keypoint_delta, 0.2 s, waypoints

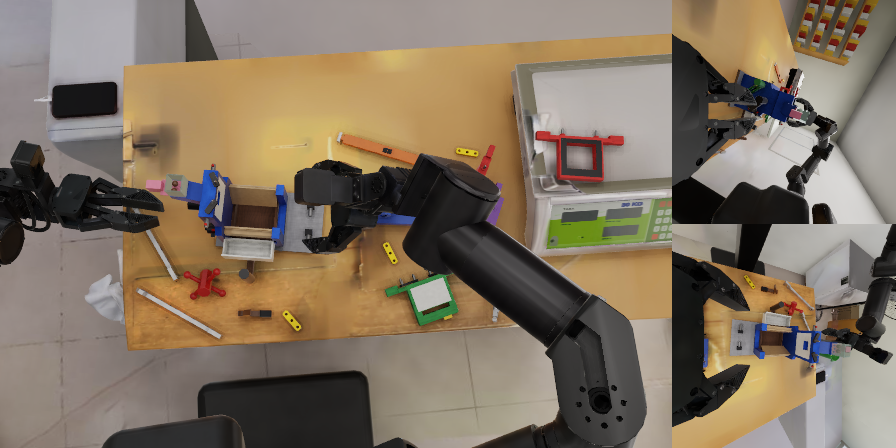R -52 961 227, -57 82 7, 2 -7 100, 96. L -320 991 233, 99 6 -14, -11 -35 -93, 25. Camera 1113, 0 98 21, 100 0 0

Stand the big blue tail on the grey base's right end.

R519497514535519494537522503 L496482508493531487497518481
